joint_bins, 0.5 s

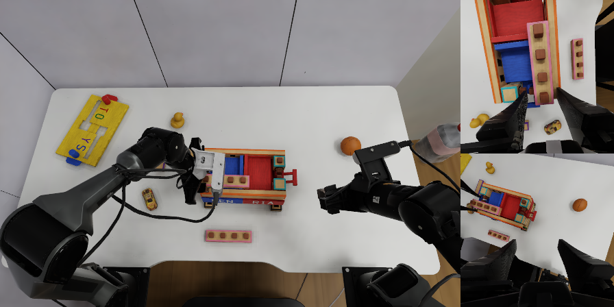R joints 28 52 -46 1 60 15, 192 -203 239, 39 25 -89, 26 -95 -15, 82. L joints -31 96 -61 -16 52 71, 258 101 125, 0 -26 -97, -100 4 -1, 55. Camera 12 8 854, 40 3 -92, 0 -100 -4

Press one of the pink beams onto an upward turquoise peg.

128 128 128 128 128 128 208 138 111 116 125 156 120 142
